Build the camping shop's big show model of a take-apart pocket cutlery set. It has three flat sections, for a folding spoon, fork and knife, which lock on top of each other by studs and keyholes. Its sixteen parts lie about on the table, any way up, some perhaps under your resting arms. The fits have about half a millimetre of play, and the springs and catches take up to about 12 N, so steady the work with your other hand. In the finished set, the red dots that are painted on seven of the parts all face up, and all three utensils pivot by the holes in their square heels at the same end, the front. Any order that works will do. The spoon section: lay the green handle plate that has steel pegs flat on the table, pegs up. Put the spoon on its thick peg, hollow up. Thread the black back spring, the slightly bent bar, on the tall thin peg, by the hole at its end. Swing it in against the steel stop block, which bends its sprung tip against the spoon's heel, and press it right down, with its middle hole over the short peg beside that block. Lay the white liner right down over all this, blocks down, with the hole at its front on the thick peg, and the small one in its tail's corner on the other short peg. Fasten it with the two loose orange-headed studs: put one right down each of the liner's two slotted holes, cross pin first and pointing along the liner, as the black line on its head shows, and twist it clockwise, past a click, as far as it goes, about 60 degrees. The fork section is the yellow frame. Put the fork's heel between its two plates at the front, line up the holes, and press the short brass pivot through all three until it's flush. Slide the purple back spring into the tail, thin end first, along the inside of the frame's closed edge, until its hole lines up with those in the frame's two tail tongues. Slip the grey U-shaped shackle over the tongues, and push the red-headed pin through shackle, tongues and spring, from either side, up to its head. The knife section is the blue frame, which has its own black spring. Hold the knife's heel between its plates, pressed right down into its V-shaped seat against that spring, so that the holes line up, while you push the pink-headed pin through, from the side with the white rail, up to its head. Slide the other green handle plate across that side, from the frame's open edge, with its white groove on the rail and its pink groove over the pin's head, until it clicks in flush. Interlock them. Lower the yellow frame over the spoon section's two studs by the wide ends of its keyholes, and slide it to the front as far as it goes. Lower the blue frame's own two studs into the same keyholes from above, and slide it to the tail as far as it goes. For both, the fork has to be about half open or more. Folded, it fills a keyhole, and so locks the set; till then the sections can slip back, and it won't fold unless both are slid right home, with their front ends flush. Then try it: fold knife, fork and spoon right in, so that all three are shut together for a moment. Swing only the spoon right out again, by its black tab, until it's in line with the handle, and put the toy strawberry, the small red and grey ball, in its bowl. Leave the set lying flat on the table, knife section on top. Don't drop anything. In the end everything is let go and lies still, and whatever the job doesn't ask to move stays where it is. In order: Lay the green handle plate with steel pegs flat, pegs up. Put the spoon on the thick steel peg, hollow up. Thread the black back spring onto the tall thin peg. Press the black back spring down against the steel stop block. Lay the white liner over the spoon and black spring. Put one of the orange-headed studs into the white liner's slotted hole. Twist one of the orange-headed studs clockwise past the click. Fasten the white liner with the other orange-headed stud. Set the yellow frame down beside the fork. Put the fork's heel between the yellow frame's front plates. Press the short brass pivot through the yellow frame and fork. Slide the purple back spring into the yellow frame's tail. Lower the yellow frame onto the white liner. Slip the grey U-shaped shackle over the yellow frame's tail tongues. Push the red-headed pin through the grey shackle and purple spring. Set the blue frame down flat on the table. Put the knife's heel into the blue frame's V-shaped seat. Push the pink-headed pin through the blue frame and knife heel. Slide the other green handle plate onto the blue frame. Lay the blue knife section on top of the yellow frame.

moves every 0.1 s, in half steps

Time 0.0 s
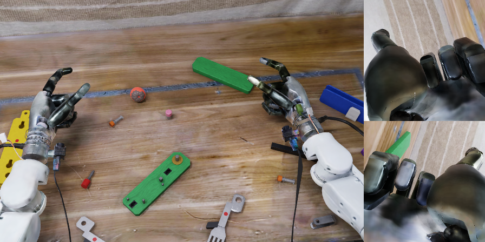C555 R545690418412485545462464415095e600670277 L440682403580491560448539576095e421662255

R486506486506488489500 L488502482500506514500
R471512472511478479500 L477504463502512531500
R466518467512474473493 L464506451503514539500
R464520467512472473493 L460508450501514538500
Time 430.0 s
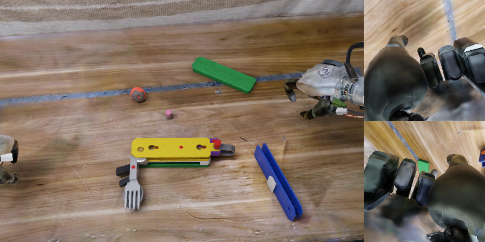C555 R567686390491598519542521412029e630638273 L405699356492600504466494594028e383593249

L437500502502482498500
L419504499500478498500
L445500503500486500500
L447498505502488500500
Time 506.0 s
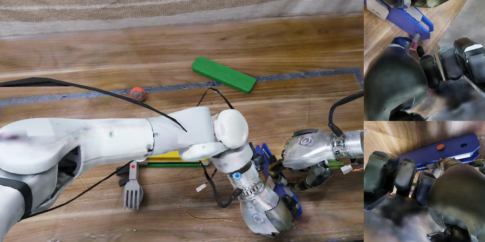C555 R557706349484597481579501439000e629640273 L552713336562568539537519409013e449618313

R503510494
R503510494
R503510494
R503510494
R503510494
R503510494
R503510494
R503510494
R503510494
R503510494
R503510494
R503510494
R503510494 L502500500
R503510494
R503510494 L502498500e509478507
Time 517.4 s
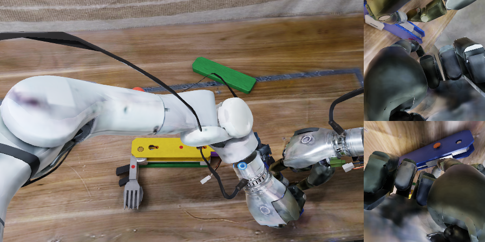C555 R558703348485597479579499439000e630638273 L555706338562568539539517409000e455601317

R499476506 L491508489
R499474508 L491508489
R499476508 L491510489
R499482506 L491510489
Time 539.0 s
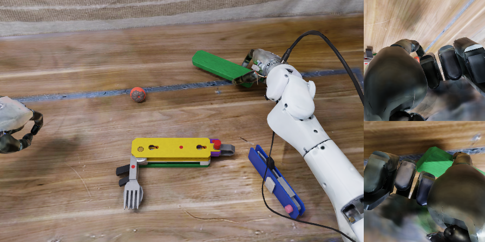C555 R541712437457587525450500413051e581662305 L418687370504598520517479596000e384586259

hold
R504500499
R504500499
R504500501
R504500501
R504500501
R504498501
R504498501
R504500501
R504498501
R504498501
R491486477492490499490
R476474454484482498490
R473468458486482498490
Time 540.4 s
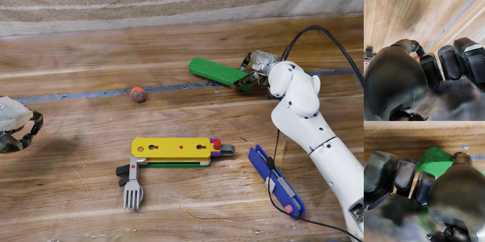C555 R538710431456588515457494410051e584661306 L418687370504598520517479596000e384586259

R467466457486480498490
R468468449484478498490
R471468460486482498490
R469468458486482498490
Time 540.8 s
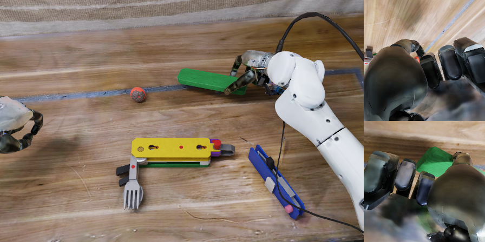C555 R532705421456590499469484406051e588657308 L418687370504598520517479596000e384586259

R466468449484480498490
R473470458486482498490
R469470458486480498490
R470468452484480498490
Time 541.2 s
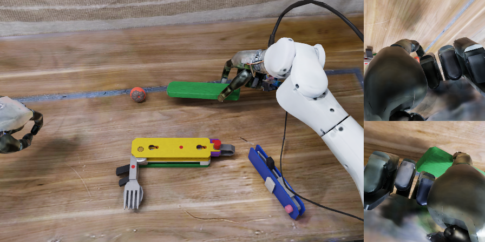C555 R526700412458589483482473406051e590653311 L418687370504598520517479596000e384586259

R473470458486482498490
R471470458486482498490
R470470450484480496490
R472472456486482496490e515458526
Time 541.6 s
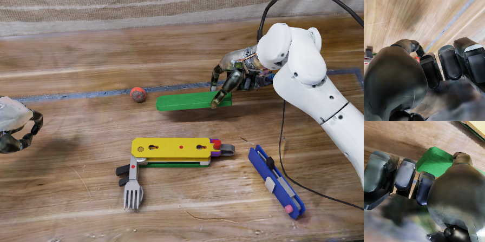C555 R519694402463587467494462408051e590649314 L418687370504598520517479596000e384586259

R473470458486480498490e516450528
R476470454484480496490
R474474456486482496490
R472476456484482498490
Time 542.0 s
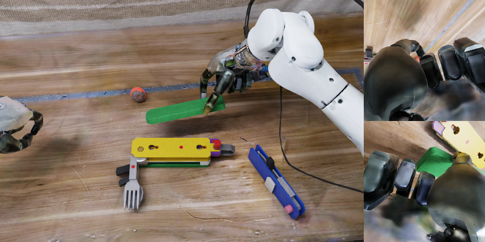C555 R514689393470583454505453412051e591641319 L418687370504598520517479596000e384586259

R467472447482478498490e496450530
R471474458486482498490e502446529
R479476463487482494490
R472476450482480496490
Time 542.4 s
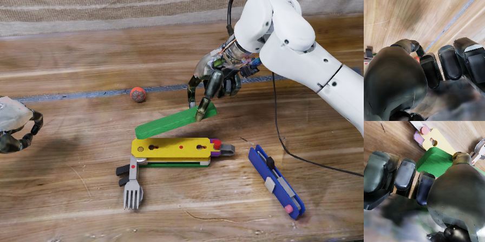C555 R508684383478577440516443420051e589633324 L418687370504598520517479596000e384586259

R472476454484482498490
R488486480494492499490e502464514 L515496496503512510514
L527494493506526519506
R508502503 L539490493505532521505
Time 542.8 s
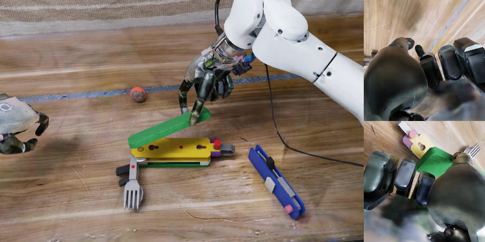C555 R505681379482575436520439423051e588628327 L421687369498597522530479593006e385585260

L537490495505532521500
Re511470508 L537490493505534521500
Re513462508 L537490493505534521500
R508500503 L537490495505532521505
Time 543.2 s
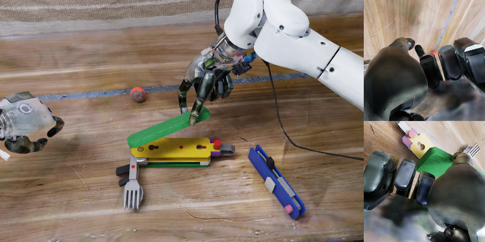C555 R505681379482575436520439423051e590624328 L427685367489596527553482583006e386581264

R504502499 L539490493505532521505
L539490493505534521500
Re507470505 L539490493505534521500
Re509462507 L537490493507534521505e506490515
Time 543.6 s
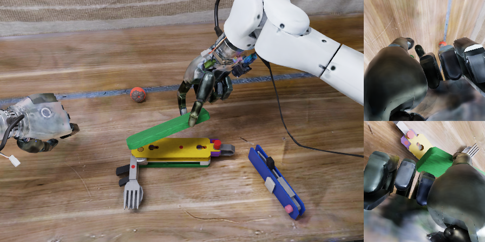C555 R504681379481574436521439424051e590621328 L434684366482592534573489568008e388576268

R506500503 L539490493507534521505e506492513
L539490493505532521505
L537492493505532521500
Re503478504 L537490493505534523500
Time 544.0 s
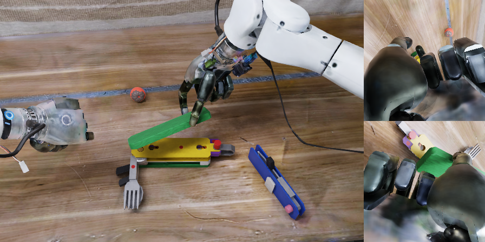C555 R505682379482574436520439424051e591618329 L441683364477588542587499549013e390574272

Re503472504 L539488495505534523500
R506500503 L541488495505534521505e517482524
R504502501 L537490495507534521505e517484524
L537492493507532521505
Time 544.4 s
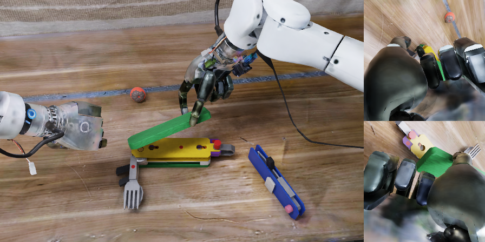C555 R505682379482575436520439423051e592615329 L448682363475582551595511528018e394569277

L540492491505534523500
Re501480504 L539488493505534523500
Re501476504 L539488495507534523500
R506502503 L539490493507534521500
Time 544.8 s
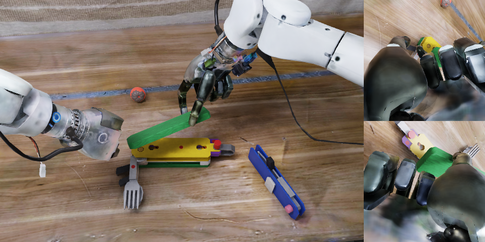C555 R505681379482575436520439423051e592613329 L455681361476576560596525507019e399564284

R504504501 L537490493505534521500
L537490493505534523506
L539488493507534523506
L539490493507534523500e537478527
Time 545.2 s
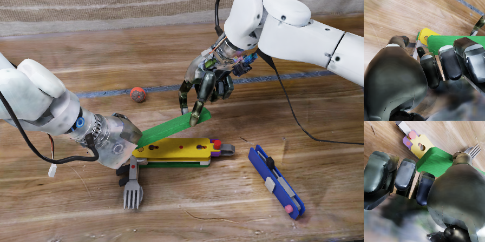C555 R505682379482575436520439423051e592612329 L461679360479571568591540487024e407558289

Re500484502 L537490493507534523500
Re499480504 L539492493505534521500
R504500503 L540492491505534521500
L537490493505534523500
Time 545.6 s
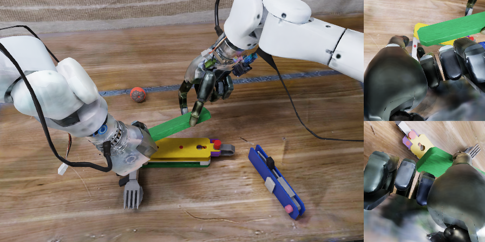C555 R505682379482575436520439423051e592610330 L468678358485565574579554469024e415554294

L540490491507534523500
L540490491507536523500
L538490491505536523500
L537490493505534521500
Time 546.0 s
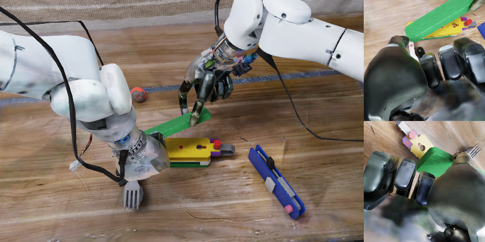C555 R505682379482575436520439423051e592610330 L475677357493561579560566455024e426550298

L537492493507534521500
Re498486502 L537492493505534521500
Re498484502 L533494492505530521500
L523494497504520515500
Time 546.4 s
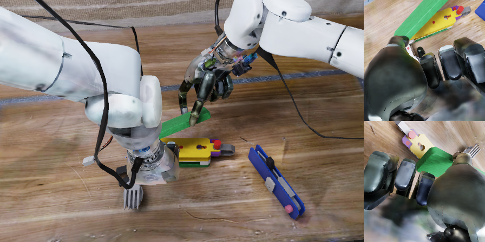C555 R505681379482575436520439423051e592608330 L481676355501558582541574447024e436547301

L514500504503512506500
L507504511501506504500e505508507
L504506515
L506508513500504502500
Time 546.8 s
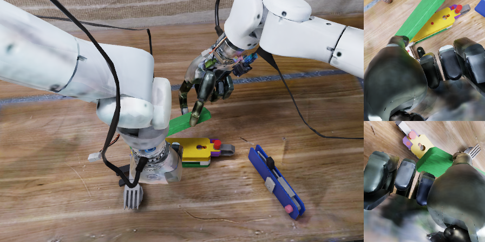C555 R505682379482575436520439423051e592608330 L483677357503557582536576446024e439548302

L506508513502506502500
L506510513
L503508506
L501502504
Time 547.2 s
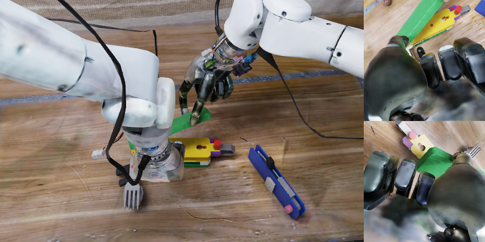C555 R505682379482575436520439423051e592608330 L484678359504557582534577446024e440549304

hold
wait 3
L500508512
L501516522
L500516518
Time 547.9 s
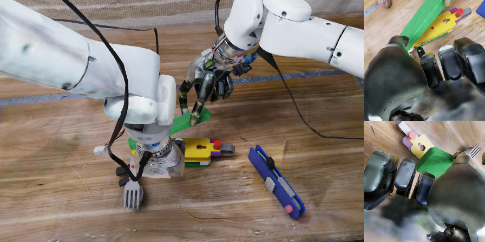C555 R505682379482575436520439423051e592608330 L484679362505556583534577446024e441551305

L500516512
L500514514500502502500
L500514514
L500512512
